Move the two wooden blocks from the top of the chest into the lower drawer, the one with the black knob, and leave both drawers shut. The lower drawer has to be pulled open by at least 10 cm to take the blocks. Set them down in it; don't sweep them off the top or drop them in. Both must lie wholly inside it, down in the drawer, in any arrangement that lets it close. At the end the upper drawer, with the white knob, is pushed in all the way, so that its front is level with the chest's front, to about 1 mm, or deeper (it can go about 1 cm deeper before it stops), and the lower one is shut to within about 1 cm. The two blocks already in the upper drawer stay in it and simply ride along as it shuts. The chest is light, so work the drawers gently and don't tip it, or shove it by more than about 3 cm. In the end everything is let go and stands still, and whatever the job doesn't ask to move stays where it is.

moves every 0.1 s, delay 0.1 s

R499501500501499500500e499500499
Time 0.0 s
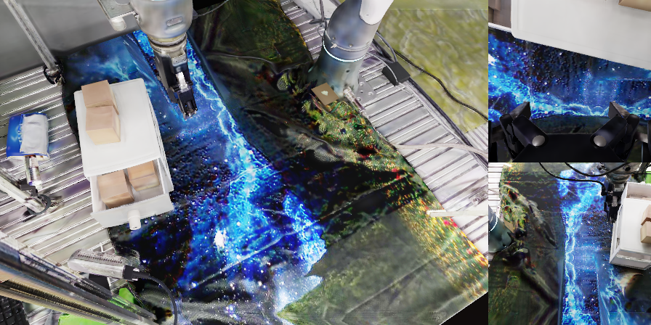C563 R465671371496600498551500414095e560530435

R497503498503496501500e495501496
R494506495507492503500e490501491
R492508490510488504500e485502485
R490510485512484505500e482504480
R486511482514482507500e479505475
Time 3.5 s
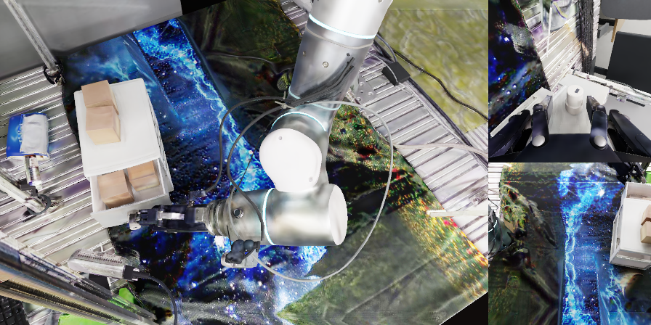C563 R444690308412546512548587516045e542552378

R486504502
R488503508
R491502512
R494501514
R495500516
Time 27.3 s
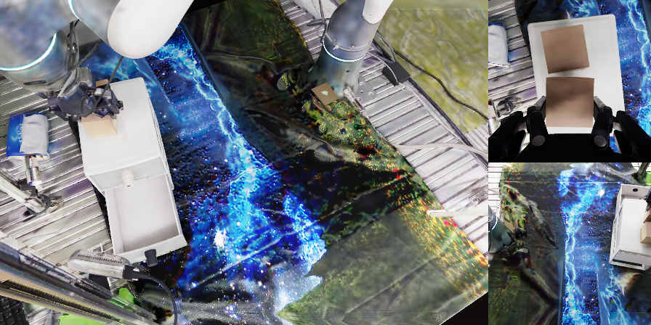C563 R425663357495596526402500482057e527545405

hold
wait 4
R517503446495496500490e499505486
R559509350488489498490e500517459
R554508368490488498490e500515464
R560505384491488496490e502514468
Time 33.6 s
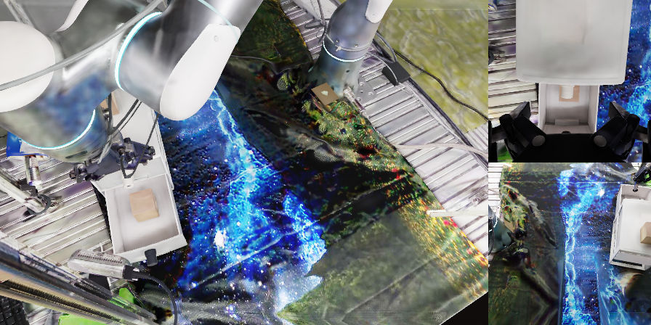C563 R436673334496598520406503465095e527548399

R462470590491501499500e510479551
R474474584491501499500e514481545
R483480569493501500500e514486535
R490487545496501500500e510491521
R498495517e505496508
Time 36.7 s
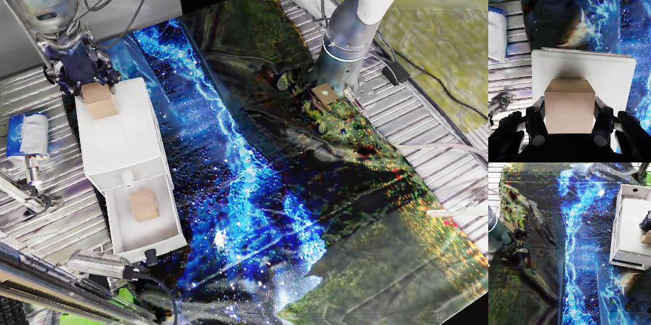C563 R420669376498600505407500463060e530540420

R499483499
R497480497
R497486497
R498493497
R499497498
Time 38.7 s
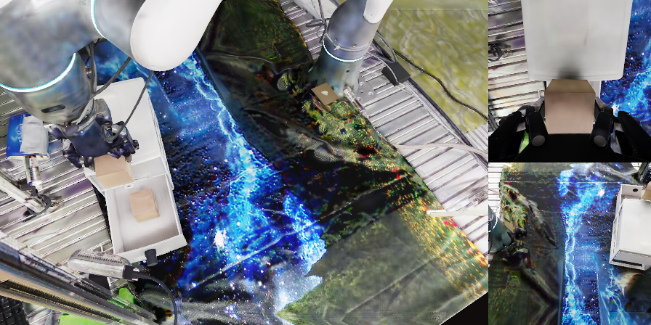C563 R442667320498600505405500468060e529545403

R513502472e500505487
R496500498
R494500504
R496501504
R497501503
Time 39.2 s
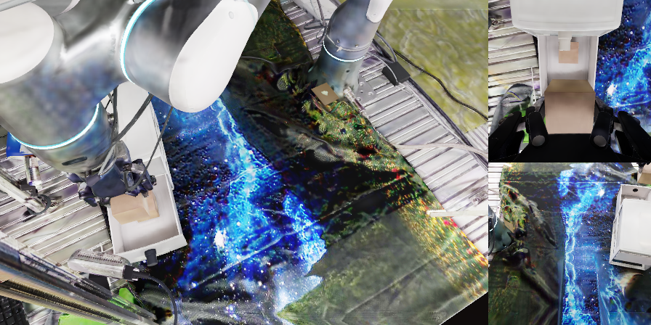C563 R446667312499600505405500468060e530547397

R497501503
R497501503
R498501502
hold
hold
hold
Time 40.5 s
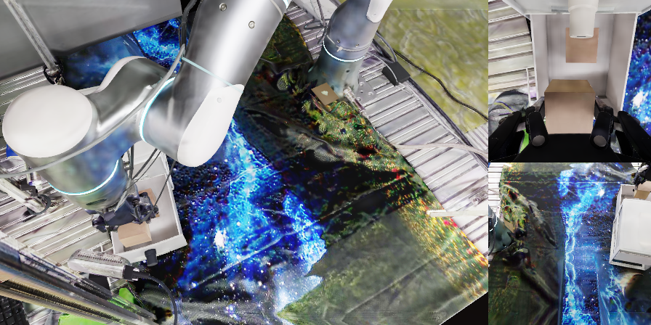C563 R444708309498600503405499469060e522557387

R508538510e494512490
R502507502
R500498498
R500499498
R500499498
R500499498
R501499498
R500499499
hold
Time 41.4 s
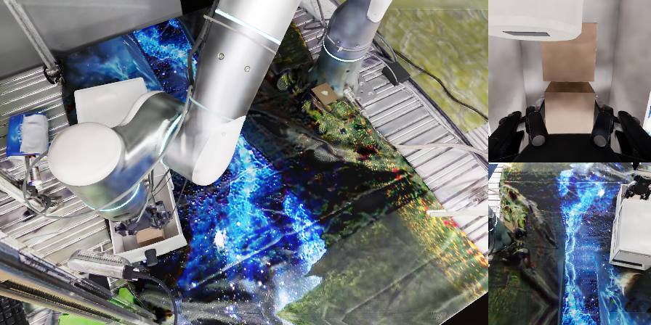C563 R446717312498600505405500469060e519562383

hold
hold
R500499500500500500514
R500499500500500500513
R500493500499500500513
R501488499498500500509
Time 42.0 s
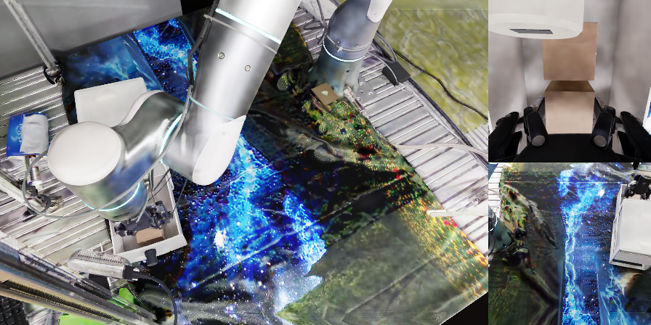C563 R446716311498600504405499469073e520561384

R501484499497500500500
R503485499
R503486499497500499500
R504487498497499499500
R502486500497500500500
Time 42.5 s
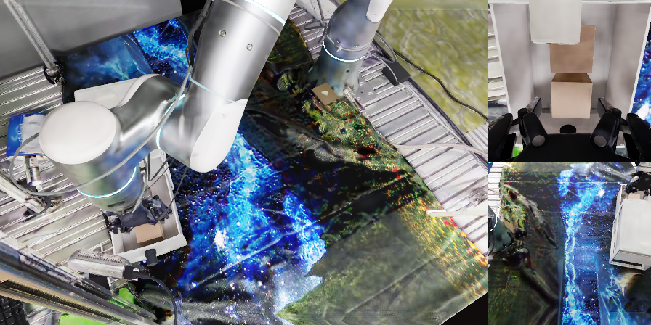C563 R445709311498600500405498468073e521558388

R504487499
R505487498496500500500
R505488497495499499500
R506489497495500499500
R507490494494500500500
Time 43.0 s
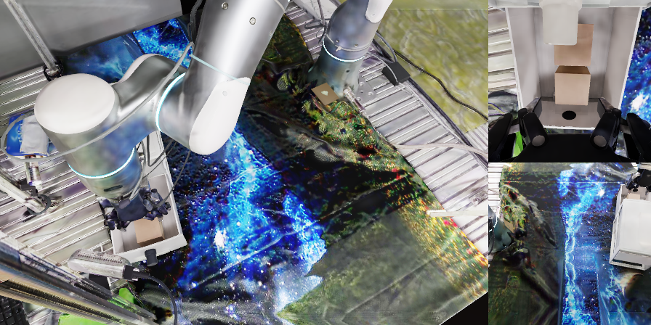C563 R445701309498600492405495469073e523553393

R511492491494499500500
R513495492495499499500
R513499491495499499500
R512500489495500500500
R513502489495500499500
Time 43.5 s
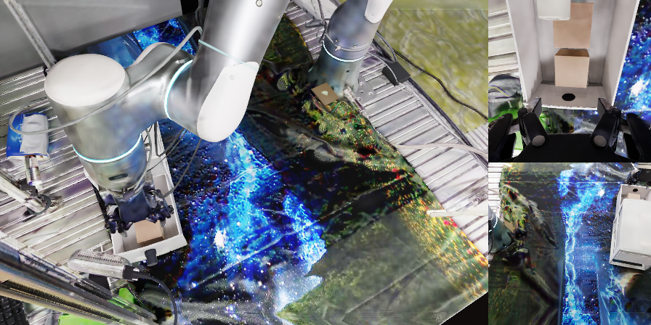C563 R449697304497598481405491469073e524550397

R514503489495499499500
R513503489494499500500
R513503490494499500500
R515504491495500499500
R514503490495500499500
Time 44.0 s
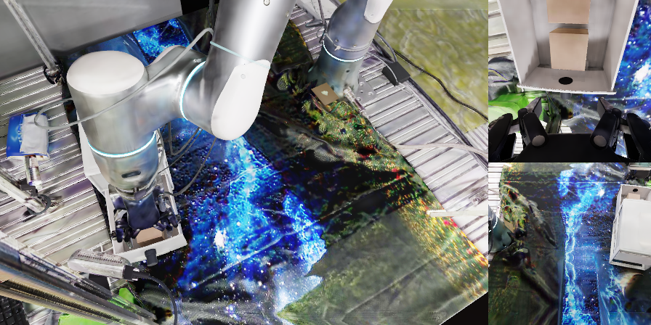C563 R453697298497596472406487469073e525549398

R513502489496499499500
R513503489
R512503488498500499500
R513504487497499500500
R513506489
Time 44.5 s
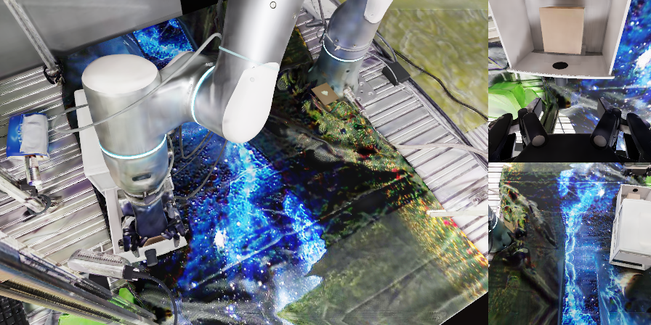C563 R457697292497594465406485470073e525550398

R515508490
R513510490
R510511491
R507514494
R505516496
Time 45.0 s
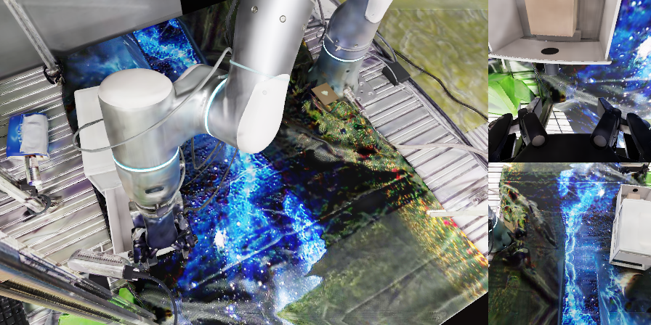C563 R462700287497593464406485469073e525551395

R504517498
R503518499
R502518500
R502519501
R501518502
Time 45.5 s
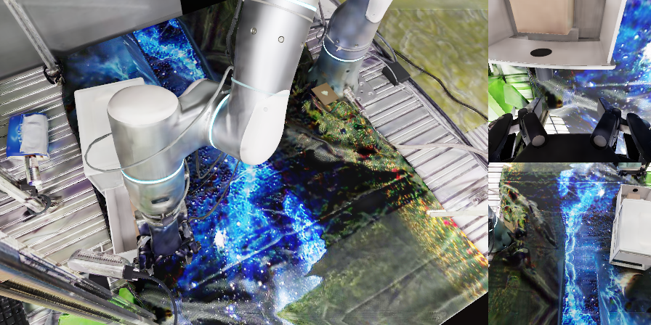C563 R463707285497593464406485469073e523555391

R502518502
R501517504
R500516506
R499511512
R497506516
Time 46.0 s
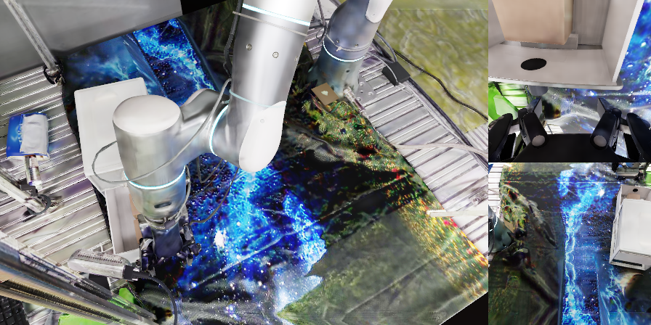C563 R462713287497593464406485469073e521557389

R499504513
R499502512503501499500
R500502514506501500500
R496501516507500501500
R495501517507500502500
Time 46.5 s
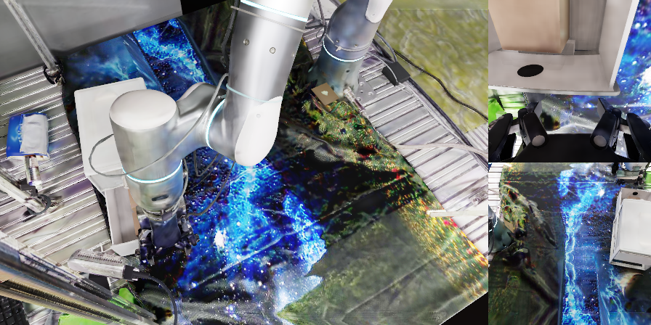C563 R461714293497595470406487468073e522556389

R494502518507501502500
R495503517507501501500
R495503517507501501500
R494502517507501501500
R494500516507501501500
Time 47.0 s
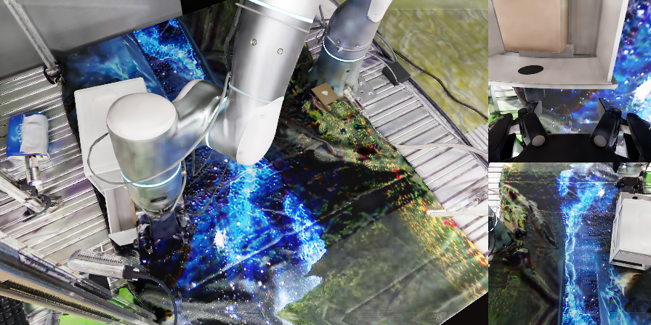C563 R458715301494598482406488469073e525555387

R494500516507501502500
R494500516506500502500
R496501516506500501500
R495503518507501501500
R495502517507501501500
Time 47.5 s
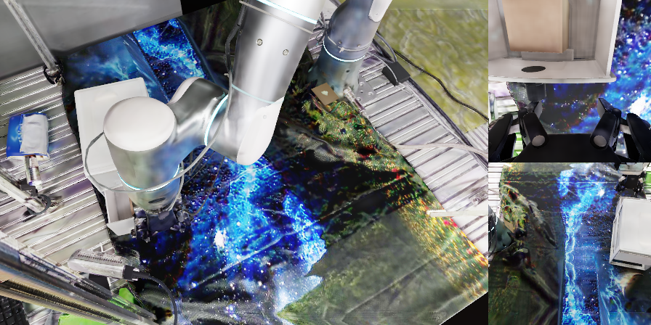C563 R456715309491599493406490469073e528554386

R495501515507501501500
R494500515507501502500
R493500515507501502500
R495501515507501501500
R494501516506501501500
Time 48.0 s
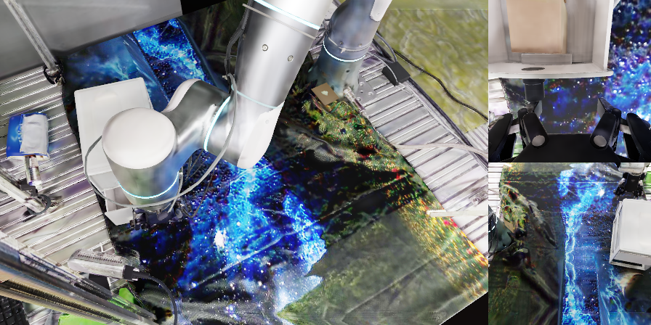C563 R454715315489599503405491469073e530554383

R494501515506500501500
R495502517507501501500
R495502516507501502500
R495502515507500502500
R496503515507501501500
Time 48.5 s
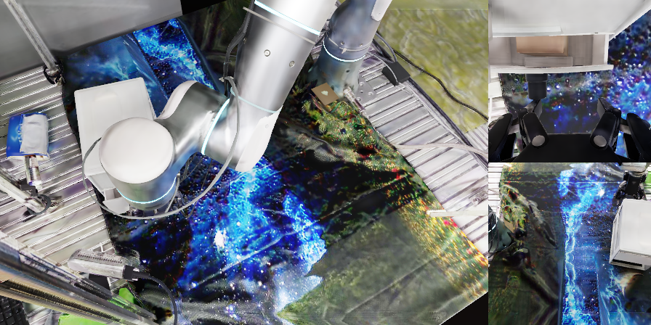C563 R451714323486598515405492468073e531555381

R497503511505501500500
R497502507
R498501506502500501500
R498501507
R499502508
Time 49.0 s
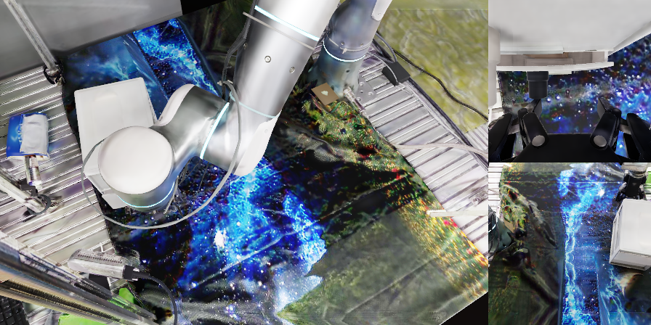C563 R450715326486597520405492469073e532556380

R499502507
R499501506
R500499502
R502498498
R502497496
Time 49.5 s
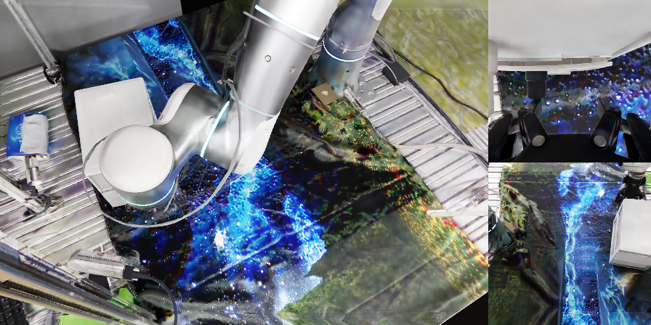C563 R450715327486597521405493469073e532556380

R503497494
R503497493
R503498494
R503498494
R504499495
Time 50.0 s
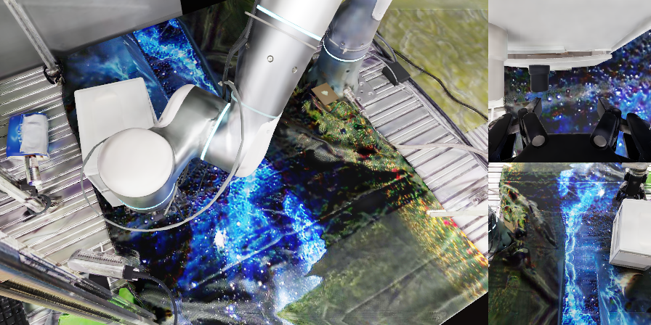C563 R450713325485597521405492469073e533556380

R504499495
R504499496
R504499496
R504500496
R504500495
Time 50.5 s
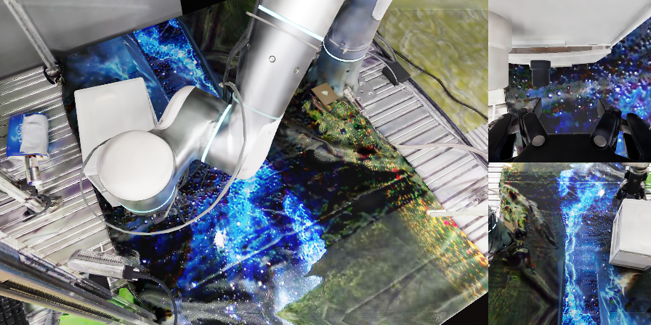C563 R450712323485597521405492469073e533556379

R504500496
R504499496
R504500497
R504500496
R504500496
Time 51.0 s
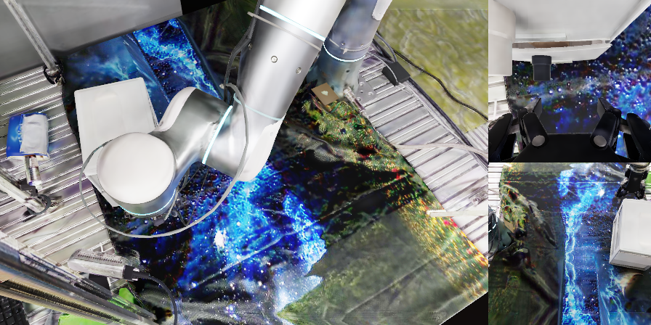C563 R451711322485597521405492469073e533556379

R504500496
R503500497
R503501498
R503502499
R503502500
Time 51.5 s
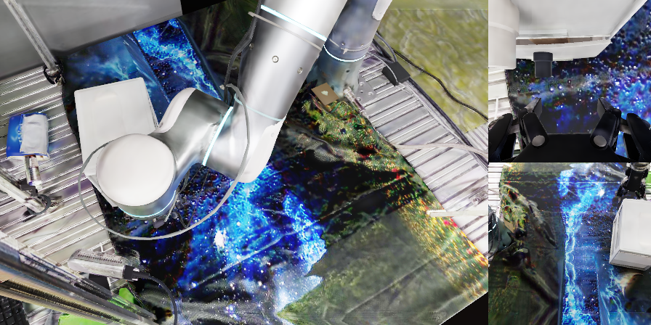C563 R451710321485597520405492469073e533556379

R504502500
R504502500
R503502500
R502502500
hold
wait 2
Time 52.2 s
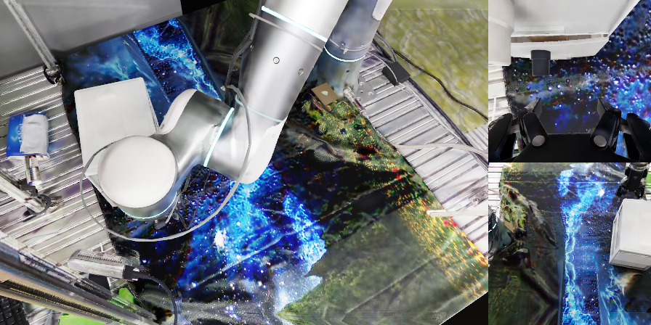C563 R452711321486597521405492469073e533556379

hold
hold
hold
hold
hold
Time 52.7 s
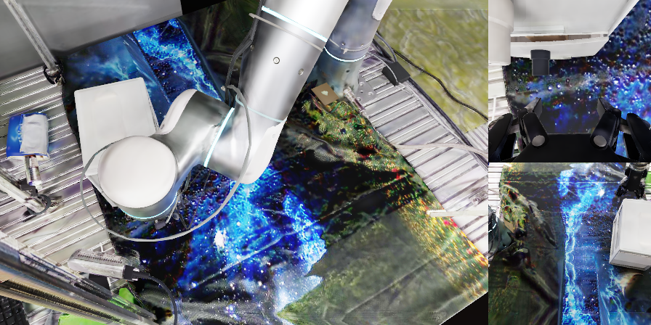C563 R452711321486597521405492469073e533556379

hold
hold
hold
hold
hold
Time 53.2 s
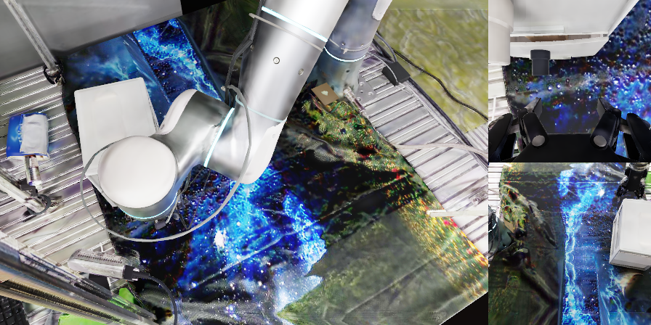C563 R452711321486597521405492469073e533556379

done
